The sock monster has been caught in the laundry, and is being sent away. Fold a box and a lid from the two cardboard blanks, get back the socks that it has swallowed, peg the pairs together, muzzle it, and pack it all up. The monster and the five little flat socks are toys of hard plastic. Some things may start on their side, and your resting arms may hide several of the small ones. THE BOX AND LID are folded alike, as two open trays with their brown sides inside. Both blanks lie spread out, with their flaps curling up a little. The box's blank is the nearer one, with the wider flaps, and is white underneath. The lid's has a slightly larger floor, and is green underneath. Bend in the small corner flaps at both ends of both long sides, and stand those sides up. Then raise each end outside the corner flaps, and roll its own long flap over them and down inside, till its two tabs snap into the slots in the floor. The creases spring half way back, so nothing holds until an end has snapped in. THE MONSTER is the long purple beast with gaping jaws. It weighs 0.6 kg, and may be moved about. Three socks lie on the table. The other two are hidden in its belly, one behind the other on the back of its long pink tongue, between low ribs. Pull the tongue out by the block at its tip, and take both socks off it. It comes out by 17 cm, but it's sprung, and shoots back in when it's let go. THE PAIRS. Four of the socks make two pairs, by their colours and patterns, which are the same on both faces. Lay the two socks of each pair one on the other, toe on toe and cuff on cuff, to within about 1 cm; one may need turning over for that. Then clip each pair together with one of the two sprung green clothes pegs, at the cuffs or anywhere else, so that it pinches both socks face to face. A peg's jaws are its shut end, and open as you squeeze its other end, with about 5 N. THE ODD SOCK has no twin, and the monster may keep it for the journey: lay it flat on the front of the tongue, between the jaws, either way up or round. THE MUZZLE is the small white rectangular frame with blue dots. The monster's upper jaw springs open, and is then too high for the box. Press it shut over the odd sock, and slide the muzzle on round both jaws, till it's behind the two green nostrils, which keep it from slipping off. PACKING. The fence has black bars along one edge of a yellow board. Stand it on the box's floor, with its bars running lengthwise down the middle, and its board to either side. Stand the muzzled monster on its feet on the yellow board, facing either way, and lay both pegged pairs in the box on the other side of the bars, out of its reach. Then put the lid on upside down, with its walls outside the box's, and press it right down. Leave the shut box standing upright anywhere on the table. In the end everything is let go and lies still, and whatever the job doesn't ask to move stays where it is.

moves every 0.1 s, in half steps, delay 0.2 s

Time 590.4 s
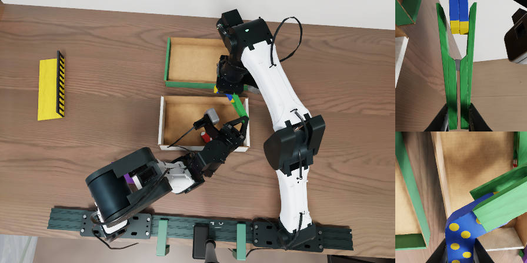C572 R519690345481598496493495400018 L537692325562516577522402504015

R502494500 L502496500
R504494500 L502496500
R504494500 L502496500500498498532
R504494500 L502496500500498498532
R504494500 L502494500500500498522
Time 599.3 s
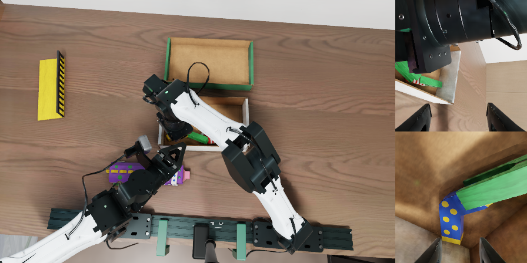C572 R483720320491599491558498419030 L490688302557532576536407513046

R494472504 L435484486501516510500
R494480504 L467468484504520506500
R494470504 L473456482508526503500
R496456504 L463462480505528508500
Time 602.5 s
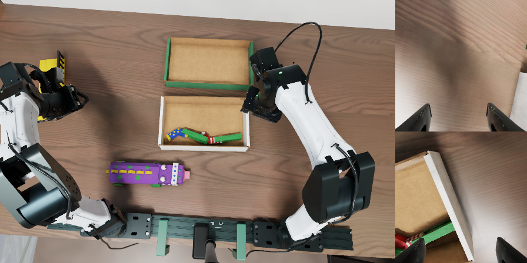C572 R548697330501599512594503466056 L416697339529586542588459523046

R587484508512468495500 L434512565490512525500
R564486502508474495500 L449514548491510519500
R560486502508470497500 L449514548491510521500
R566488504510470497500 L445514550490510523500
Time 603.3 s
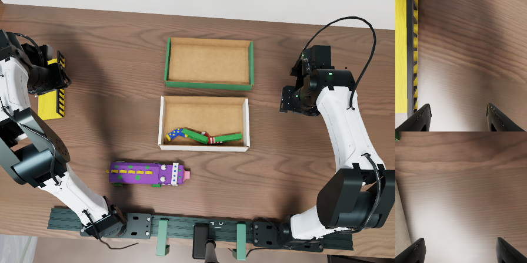C572 R573694334503598521599499488056 L399700355512594533596481520046

R496494498504492504500 L443518552491510523500
R496494498504496504500 L453520543489510519500
R498494498504498504500 L466518528491508513500
R498494498504498504500 L477526520495506508500
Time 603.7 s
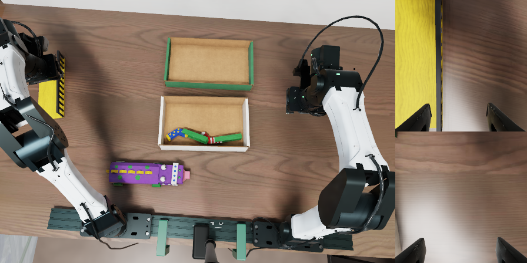C572 R575694334503598522600498495056 L391701363503596528598492517046

R498494498 L485532511496506506500
R498494498 L489536511496506504500
R498494498 L493538511496504502500
R498494498 L494542506494504500500
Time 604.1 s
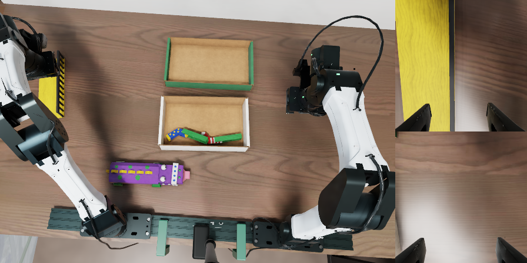C572 R575694334503598522600498496056 L388703365499596527599497516046

R498494496 L496542506494504500500
R498496496 L496542504494504498500
L496542506494506498500
L498538504494506498500
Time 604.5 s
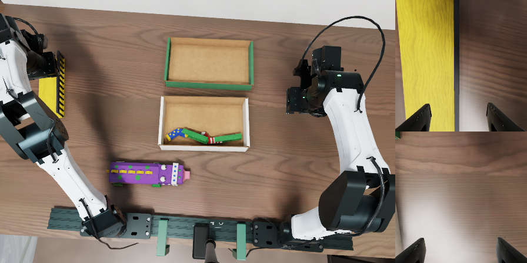C572 R575693334501597523600499496056 L386705366497596526599499516046

L498530506
L498520506
L498518506
L498518506
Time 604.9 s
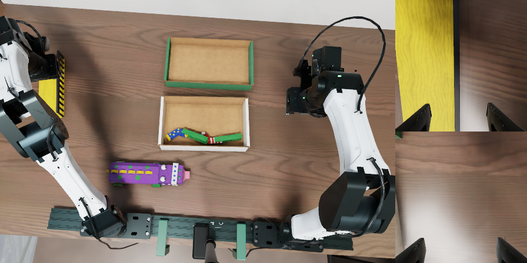C572 R574693334501597523600500496056 L386708366497597524599499515046

L498518506
L498518506
L498518506
L498518506
L498518506
L498518506
L498514506
L498504504
L498496504
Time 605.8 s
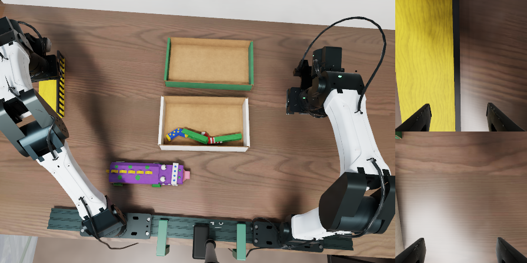C572 R574693334501597524600500496056 L386710366498597523599499514046

L498494504
L500496502
hold
hold
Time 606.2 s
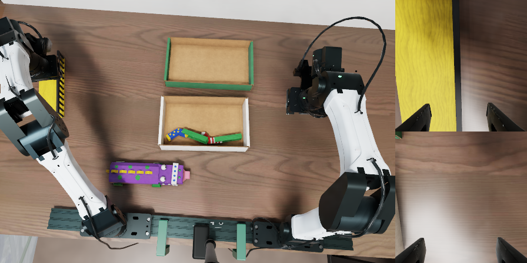C572 R574693334501597524600500496056 L386711367498597523599499513046

hold
L500516498500498500500
L500532498
L503544492498496498500
L507542484494496496500
L507538484494496496500
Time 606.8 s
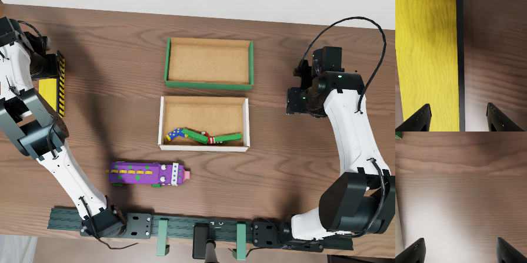C572 R574693334501597524600500496056 L385712369496596526599500513046

L505534488496496496500
L507536485496496496500
L507536485496496496500
L507536485494496496500
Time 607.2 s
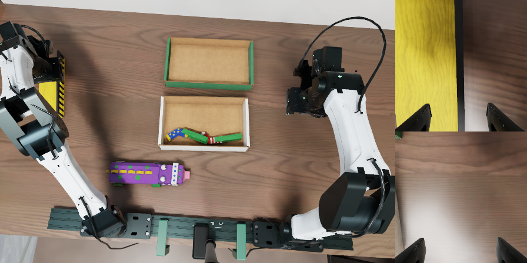C572 R574693334501597524600500496056 L385715368496596526599500513046

L507534485494496496500
L507532487494496496500
L507530485494496496500
L507526485494496496500
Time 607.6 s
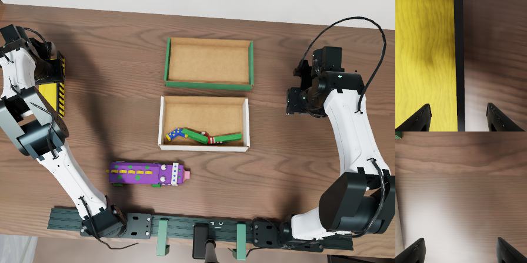C572 R574693334501597524600500496056 L385718368496596526599500513046

L507522485494496496500
L507520485496496496500
L507520485496496496500
L507520485494496494500
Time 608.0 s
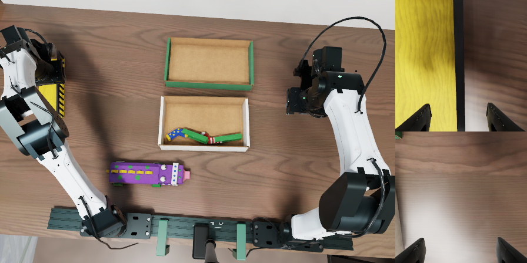C572 R574693334501597524600500496056 L385719368496596526599501513046

L505514488496496496500
L505514490496496496500
L505514488496496496500
L505514488496496496500
L505514488496496496500
L505514488496496496500
L505514488496496496500
L505512490496496496500
L501508492
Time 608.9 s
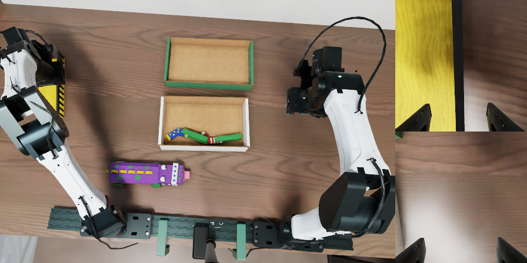C572 R574693334501597524600500496056 L385720368496597525599500513046

L502504496
L502504496
L502504496
L500504496
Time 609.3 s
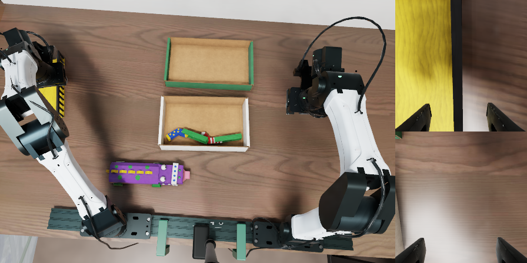C572 R574693334501597524600500496056 L386721367497597525599500514046

L502504496
L500504496
L500504496
L500504496
L502504496
L500504496
L500504496498500500460
L500504496498500500460
L502502496498500500477
L502502496498500498495
L502502496498500498495
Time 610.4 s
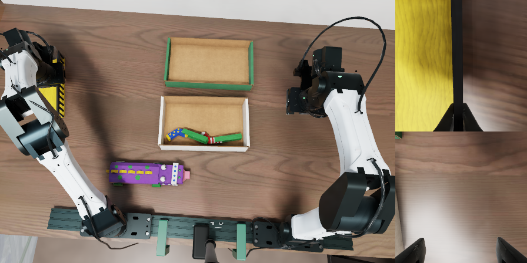C572 R574693334501597524600500496056 L386721367497597525599499515006

L502502496498500498495
L500476498
L500452498
L496418502502504502495
L491392513508510503495
L511378513512524505495
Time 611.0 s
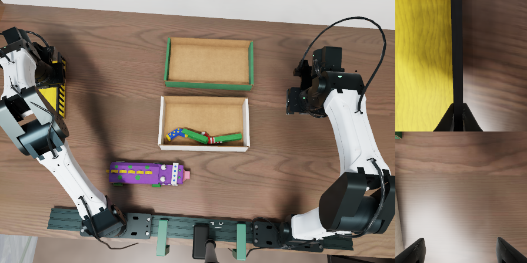C572 R574693334501597524600500496056 L387719365499598520599498515006

L531376510515538507495
L560398498514546505495
L576402501520550507495
L582412497522546505495
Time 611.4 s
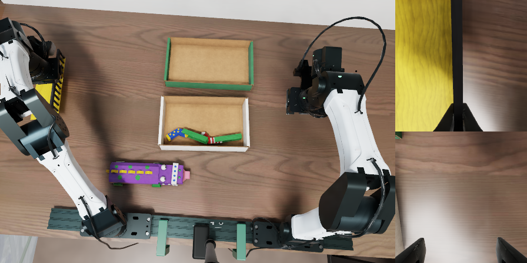C572 R574693334501597524600500496056 L390709362503599515600496506006

L586432492518544503495
L585448486514542501495
L589456484514542501495
L562454494516532501495
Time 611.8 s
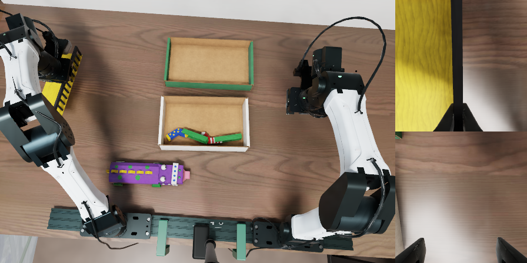C572 R574693334501597524600500496056 L403703360506598517599497485006

L562452492516530501495
L567454489516532501495
L585456482514538501495
L566454494516530501495
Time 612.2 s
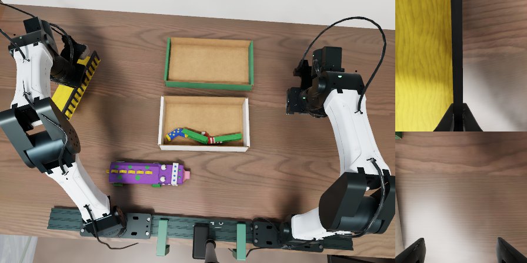C572 R574693334501597524600500496056 L414703356509598516595496470006

L564456494516530499495
L567460489516532499495
L585462482516536499495
L566460492516530497495
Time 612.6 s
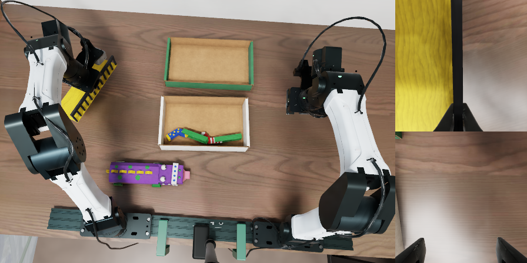C572 R574693334501597524600500496056 L424702353511598515590496457006

L566458492516530497495
L569462487514532497495
L587464480514536497495
L565462490516528497495
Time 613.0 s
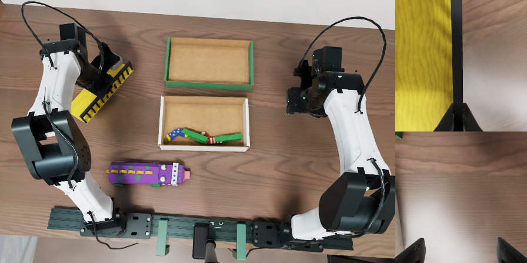C572 R574693334501597524600500496056 L435701349514598513583496444006

L563462490516528497495
L569464487514530497495
L587466480514536495495
L565466488514528495495
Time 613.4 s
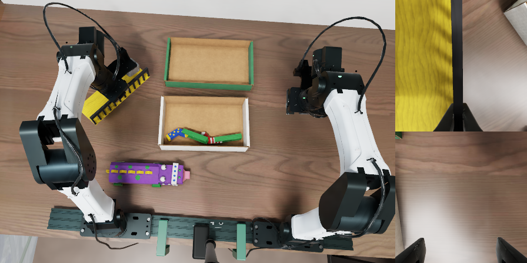C572 R574693334501597524600500496056 L446701346516598512574496433006

L563466486514528495495
L569468485514530495495
L587468478514536495495
L565468488514528493495
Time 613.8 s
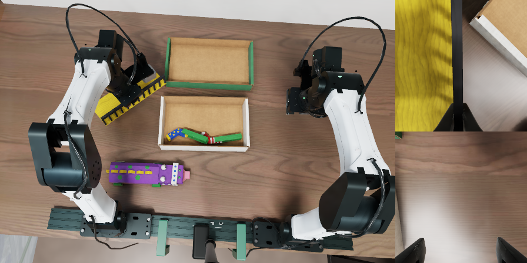C572 R574693334501597524600500496056 L457701343518598509564495423006

L563466486514528493495
L569468483512530493495
L589468478512536493495
L567468485512528493495
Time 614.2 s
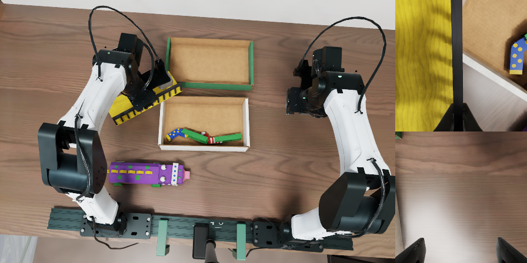C572 R574693334501597524600500496056 L467701339519598506552495415006

L563468486511528491495
L569468483511530491495
L589468478509536491495
L569468485509528491495
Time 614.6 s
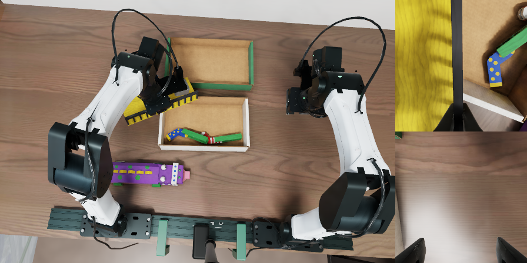C572 R574693334501597524600500496056 L478701336520598504540496408006

L567468489509528491495
L574470491509530491495
L591472486507536491495
L569478489505528492495
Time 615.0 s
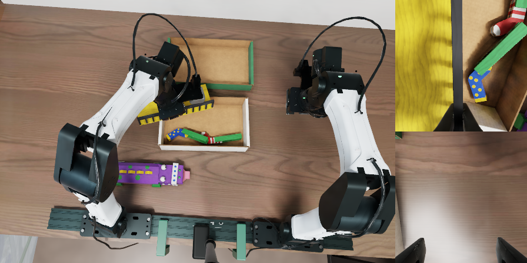C572 R574693334501597524600500496056 L489700332521598503526497403006

L567484489505526492495
L573486489505528492495
L587488484505534492495
L565514490505526492495
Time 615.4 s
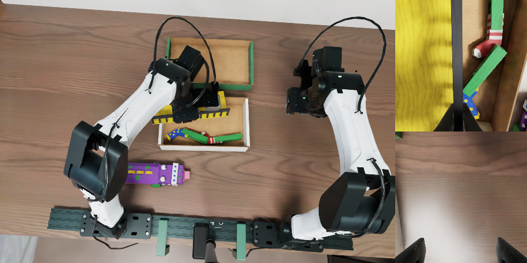C572 R574693334501597524600500496056 L499700329522598500512497401006

L538538497505516490495
L516550505503508492495
L504558496498506496495
L504538496498506496495
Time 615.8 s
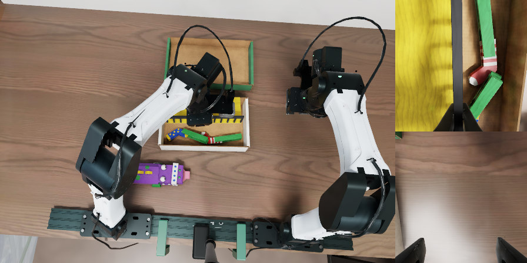C572 R574693334501597524600500496056 L508705328524597500502500400006

L506522504500506494495
L507514514502506494495
L507520512502504494495
L507522508500504494495
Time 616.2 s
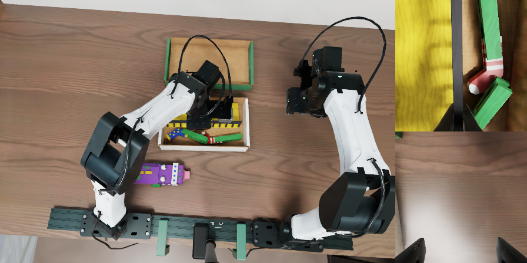C572 R574693334501597524600500496056 L508712327522597499501498400006

L506518504500504494495
L504510502500504494495
L504508502502504494495
L504508502501504492495
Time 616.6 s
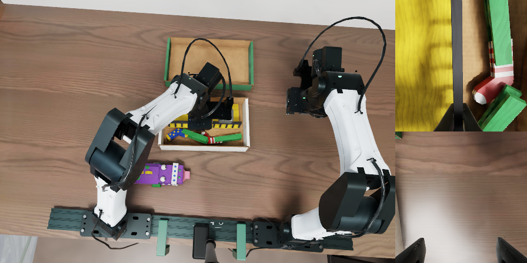C572 R574693334501597524600500496056 L509717328522597498500498400006

L504512502502504494495
L504512500500504494495
L504510500500504494495
L504504502500504494495
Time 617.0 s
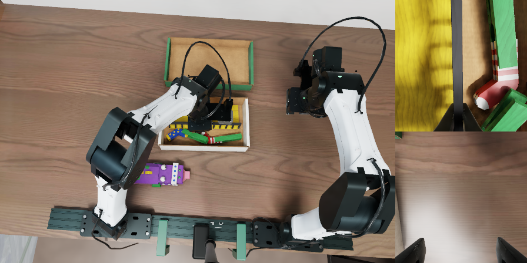C572 R574693334501597524600500496056 L509719328523597499500499400006

L502502500500504494495
L502502500500504494495
L502502500498504496495
L500502498498504496495
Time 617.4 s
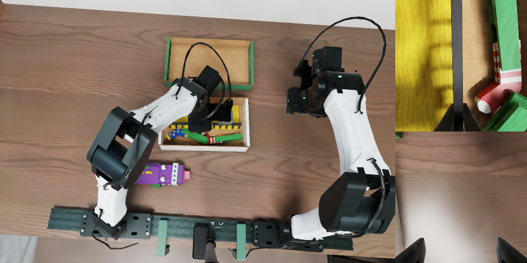C572 R574693334501597524600500496056 L509720328523597499500499400006

L500500500498504496495
L502500500498504496525
L502500500498504496525
L502500500500504496517
L502494500500504494500
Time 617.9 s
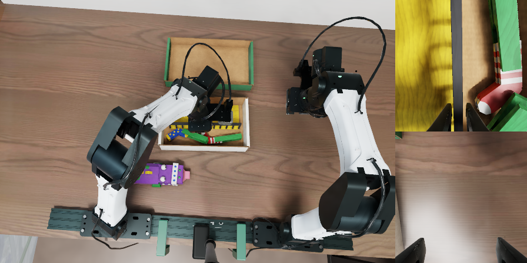C572 R574693334501597524600500496056 L509720328523597499500499400021

L502494500500504494500
L502494500500504494500
L502484500500504494500
L502474500500504494500
L502458502502504494500
L507440508503504492500
L505412508507504489500
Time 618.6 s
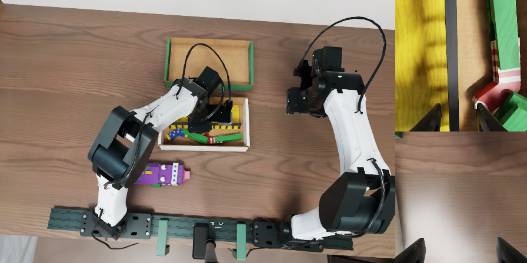C572 R574693334501597524600500496056 L508721327522598497500497400030

L501386508511504485500
L480396493513502481520
L465416482514502477520
L443448462509502481510
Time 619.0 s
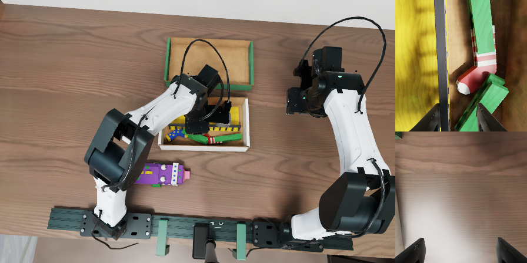C572 R574693334501597524600500496056 L506714324520598494500494400034

L460470469505504486500
L462474468505506486517
L457472463507506484517
L445470454507506482508
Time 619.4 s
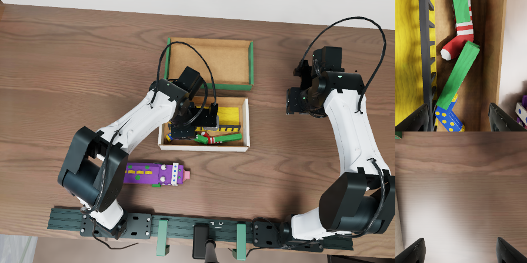C572 R574693334501597524600500496056 L497709319524597495501495400053

L464468472509506481500
L466472470509506483516
L457476463507506484516
L445476452507506484509
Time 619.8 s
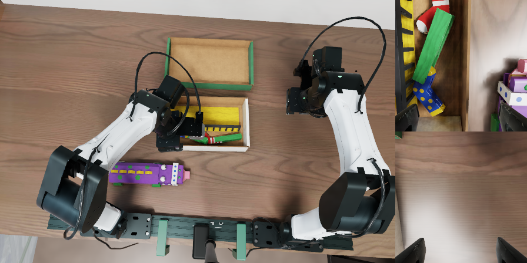C572 R574693334501597524600500496056 L488708312527596495501495400069

L464476468509506483500
L465478462507508484508
L457482455505508484508
L444480448507508484500
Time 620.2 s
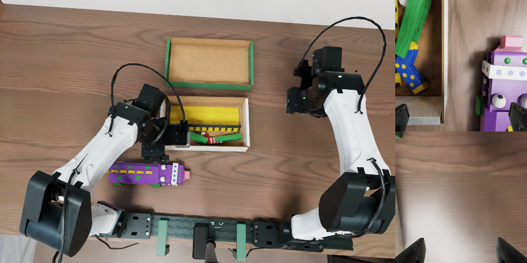C572 R574693334501597524600500496056 L480706305531595497502496400083

L466480464509510485500
L466482464509510485500
L463486460507510485500
L459486459507508485500
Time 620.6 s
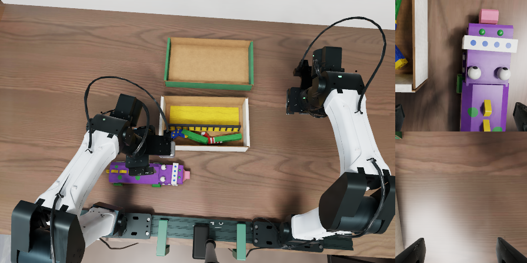C572 R574693334501597524600500496056 L471705298535594497502496400089

L468486468511510485500
L483488479511510487500
L493500486511512489500
L499510492509510491500
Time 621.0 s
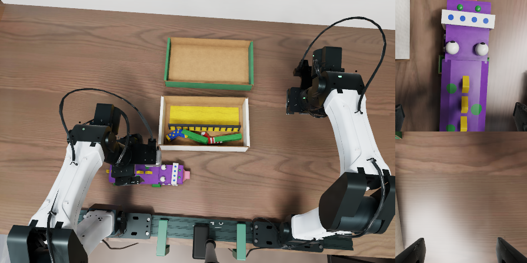C572 R574693334501597524600500496056 L463705291538593496503494400089

L500514494507506491500
L500512498509504491500
L502510500509504491500
L502508500507504491500
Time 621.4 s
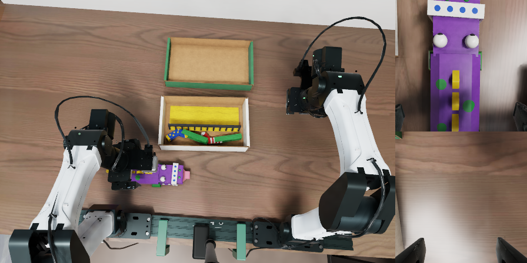C572 R574693334501597524600500496056 L461707289539592495500494400089

L502508500507504491500
L502510500507504491500
L504506502507504491500
L506500504508502493500
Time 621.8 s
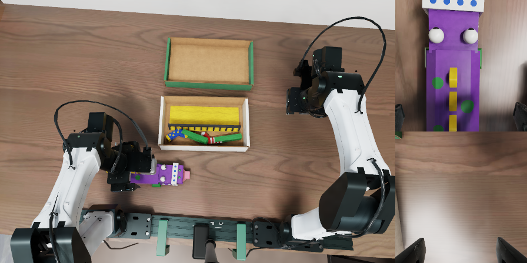C572 R574693334501597524600500496056 L460710288539592495499495400089

L506496506508502493500
L506494504508502493500
L506494504508502493500
L506494506508502493500
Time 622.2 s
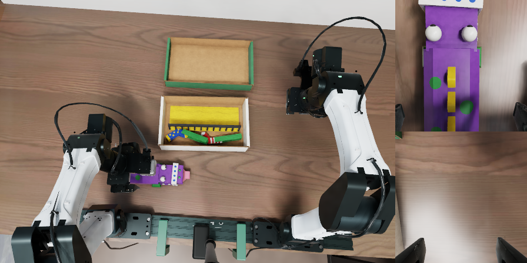C572 R574693334501597524600500496056 L460711288539592495499495400089

L506494506508502493500
L506494506508502493500
L506494504508502493500
L506494504508502493500
L506494504506502494500
L506494506506500494500
L504494506506500494500
L504494506506500496500
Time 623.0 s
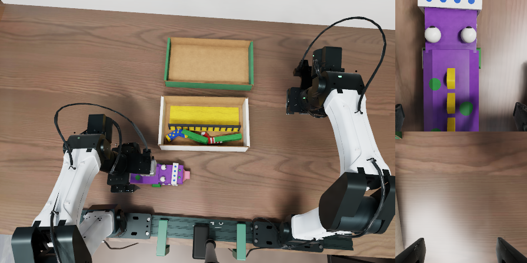C572 R574693334501597524600500496056 L460711288540591495498495400089

L504494506506500496500
L504494504506500496500
L504494504506500496500
L504494506506500496500
L504494504506502496500
L504494504506502496500
L504494506506500496500
L504494506506500496500
L504494504506500496500
L504494504506500496500
L504494506506500496500
L504494504506500496500
L503512508506500496500
L503526510506502496500
L502524506
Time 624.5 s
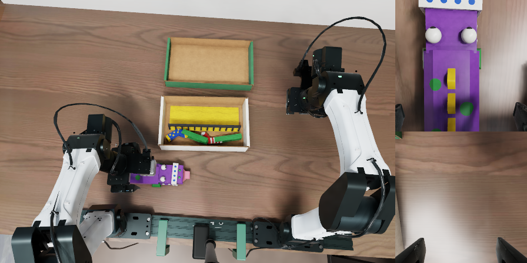C572 R574693334501597524600500496056 L460711288540591496498496400089

L504522500
L502522502
L502522502
L504520500
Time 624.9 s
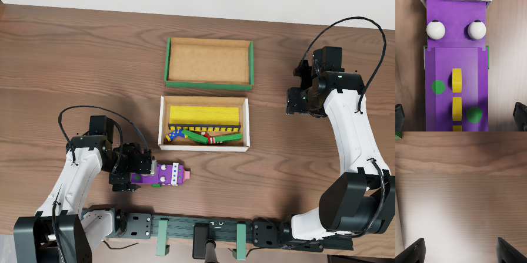C572 R574693334501597524600500496056 L460716289540591497498497400089

L504516502
L504514500
L504514500
L504514500
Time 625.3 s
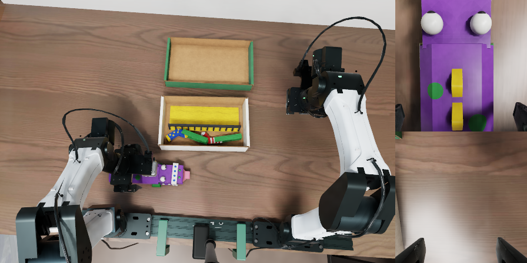C572 R574693334501597524600500496056 L460720289540591496498497400089

L504510500
L504504502
L504500502
L504498504
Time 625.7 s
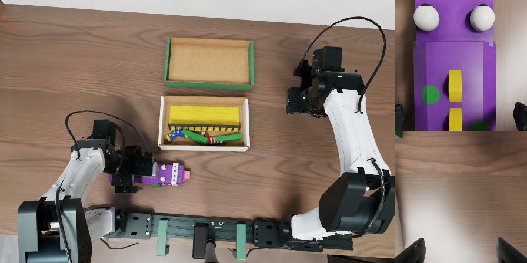C572 R574693334501597524600500496056 L460722289540591496498497400089

L504498504
L504498504
L504496504
L504496502
L504496502
L504496502
L504496502
L504496504
L502498502
L502498502
hold
